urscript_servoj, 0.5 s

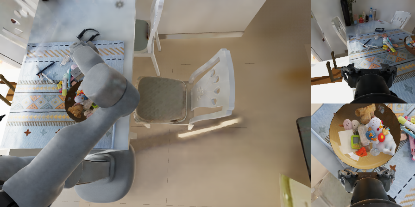R joints -147 -51 84 88 14 5 -61, 466 -212 62, -8 10 -99, 72 69 0, 102. L joints 129 -70 -74 -136 -27 31 31, 300 340 133, 78 -22 -59, -28 -96 -1, 102. Camera 151 -565 860, 25 5 -97, 1 -100 -5
servoj([-2.5647, -0.8827, 1.4660, 1.5336, 0.2465, 0.0870, -1.0660]) # right
rq_move(0) # right
servoj([2.2506, -1.2296, -1.2876, -2.3734, -0.4790, 0.5361, 0.5364]) # left
rq_move(0) # left

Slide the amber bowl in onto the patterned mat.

servoj([-2.5633, -0.8846, 1.4675, 1.5691, 0.2490, 0.0560, -1.0592]) # right
